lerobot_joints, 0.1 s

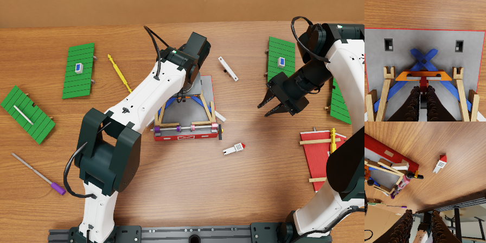R joints -3 111 99 -93 -29 44, 319 -191 189, -20 48 -85, -80 -58 -14, 21. L joints -30 127 106 -56 -7 -32, 427 25 101, 27 -1 -96, 4 -100 2, 7. Camera 67 33 789, 35 0 -94, -2 -100 0
{"right_j1.pos": -3.0, "right_j2.pos": 111.2, "right_j3.pos": 99.4, "right_j4.pos": -92.6, "right_j5.pos": -28.7, "right_j6.pos": 44.5, "right_grip.pos": 21, "left_j1.pos": -30.3, "left_j2.pos": 126.6, "left_j3.pos": 105.9, "left_j4.pos": -56.0, "left_j5.pos": -7.0, "left_j6.pos": -32.2, "left_grip.pos": 7}

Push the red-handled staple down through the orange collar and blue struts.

{"right_j1.pos": -3.0, "right_j2.pos": 111.2, "right_j3.pos": 99.4, "right_j4.pos": -92.6, "right_j5.pos": -28.7, "right_j6.pos": 44.5, "right_grip.pos": 21, "left_j1.pos": -30.6, "left_j2.pos": 127.7, "left_j3.pos": 105.2, "left_j4.pos": -55.6, "left_j5.pos": -6.8, "left_j6.pos": -32.0, "left_grip.pos": 0}
